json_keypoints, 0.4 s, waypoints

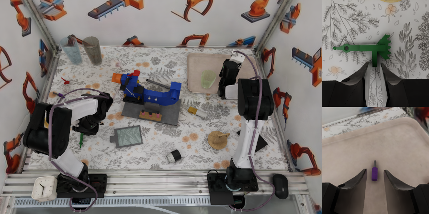R 557 -375 60, 88 -40 -26, -41 -91 0, 28. L 223 316 24, -2 62 -79, 100 4 1, 16. Camera -172 7 954, 49 -2 -87, -1 -100 2
{"right": {"points": [451.7, -326.9, 91.2, 567.1, -353.0, 59.9, 547.1, -396.8, 59.9]}, "left": {"points": [224.8, 241.8, 118.3, 240.9, 316.8, 24.2, 204.6, 315.2, 23.8]}}

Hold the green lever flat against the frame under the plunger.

{"right": {"points": [451.7, -326.9, 91.4, 567.1, -353.0, 59.8, 547.1, -396.9, 59.9]}, "left": {"points": [223.6, 242.6, 110.2, 239.7, 317.7, 16.2, 203.6, 316.4, 15.9]}}
